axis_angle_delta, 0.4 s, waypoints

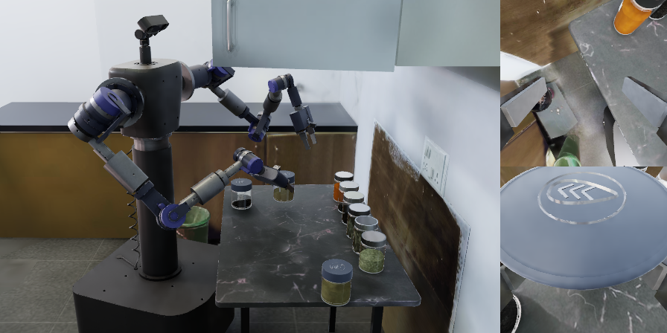R 463 128 104, 30 72 -62, 93 -38 1, 87. L 493 477 185, 38 -4 -92, -9 -100 0, 89. Camera 989 -1673 873, -33 88 -34, 94 35 0

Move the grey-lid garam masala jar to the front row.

right position: -1.4 -11.0 -0.6; rotation: -0.11 0.07 -0.99 2.1; gripper: 8.3
left position: 0.3 0.0 0.1; rotation: 0.25 -0.74 -0.62 0.4; gripper: 9.0
